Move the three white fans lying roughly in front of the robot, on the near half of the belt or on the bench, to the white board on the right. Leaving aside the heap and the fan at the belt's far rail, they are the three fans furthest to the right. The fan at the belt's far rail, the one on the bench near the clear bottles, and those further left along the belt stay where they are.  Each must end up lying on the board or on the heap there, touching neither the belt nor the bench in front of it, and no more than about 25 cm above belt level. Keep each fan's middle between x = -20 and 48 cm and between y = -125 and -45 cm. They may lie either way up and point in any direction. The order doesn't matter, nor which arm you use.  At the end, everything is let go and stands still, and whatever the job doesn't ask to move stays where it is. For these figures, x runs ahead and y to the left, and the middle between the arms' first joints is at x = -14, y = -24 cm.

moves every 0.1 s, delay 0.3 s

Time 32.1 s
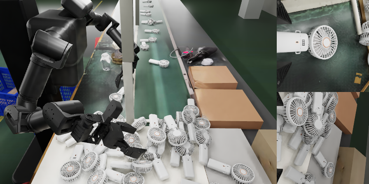C534 R507655392577558529534501406108e385636413 L472696549475572435407501537071e437604631

L500503498
hold
hold
hold
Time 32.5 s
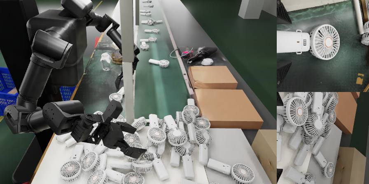C534 R507655392577558529534501406108e385636413 L472698548474572435407501537071e437606630

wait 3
L500500500500500500460
L500499500500500500460
L500499500500500500460
L500499500500500500460
L500499500500500500463
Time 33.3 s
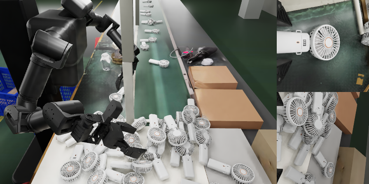C534 R507655392577558529534501406108e385636413 L472699548475572435407501537054e437606630

L500499500500500500463
L503492500500500500463
L507485500
L514476496
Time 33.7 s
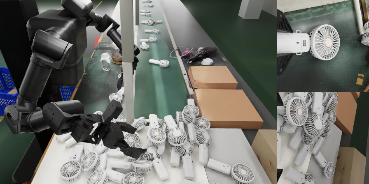C534 R507655392577558529534501406108e385636413 L472699548475572435407501537038e437606630

L519471492499498500490
L523472487499496499490
L523476484500496499490
L523478480500495499490
